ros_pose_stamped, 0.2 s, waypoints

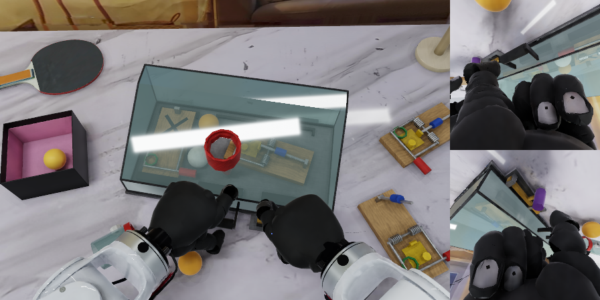R 356 -71 74, 17 18 -97, -96 -18 -21, 44, tips -65 -104 192, -51 -158 205, -50 -116 104, -25 -109 113, -14 -107 107. L 374 35 84, 19 -49 -85, 94 -15 30, 43, tips -30 111 212, -14 155 213, -23 116 122, -2 109 119, 11 106 111. Camera 158 -5 698, 47 4 -88, 2 -100 -4
right_pose: {position: {x: 0.3556, y: -0.0711, z: 0.0744}, orientation: {x: -0.767, y: 0.628, z: -0.010, w: 0.126}}
right_gripper: {position: 0.0436}
right_thumb: {thumb_x: -0.0647, thumb_y: -0.1035, thumb_z: 0.1921}
right_index: {index_x: -0.0515, index_y: -0.1581, index_z: 0.2047}
right_middle: {middle_x: -0.0498, middle_y: -0.1158, middle_z: 0.1036}
right_ring: {ring_x: -0.0254, ring_y: -0.1086, ring_z: 0.1127}
right_little: {little_x: -0.0141, little_y: -0.1065, little_z: 0.1074}
left_pose: {position: {x: 0.3742, y: 0.0345, z: 0.0836}, orientation: {x: 0.754, y: 0.596, z: -0.079, w: 0.264}}
left_gripper: {position: 0.0434}
left_thumb: {thumb_x: -0.0298, thumb_y: 0.1107, thumb_z: 0.2117}
left_index: {index_x: -0.0137, index_y: 0.1552, index_z: 0.2134}
left_middle: {middle_x: -0.0233, middle_y: 0.1162, middle_z: 0.1216}
left_ring: {ring_x: -0.0024, ring_y: 0.1094, ring_z: 0.1192}
left_little: {little_x: 0.0112, little_y: 0.1061, little_z: 0.1114}

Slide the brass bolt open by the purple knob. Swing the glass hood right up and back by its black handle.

right_pose: {position: {x: 0.3559, y: -0.0709, z: 0.0747}, orientation: {x: -0.767, y: 0.628, z: -0.011, w: 0.127}}
right_gripper: {position: 0.0422}
left_pose: {position: {x: 0.3733, y: 0.0330, z: 0.0817}, orientation: {x: 0.755, y: 0.596, z: -0.080, w: 0.264}}
left_gripper: {position: 0.0416}
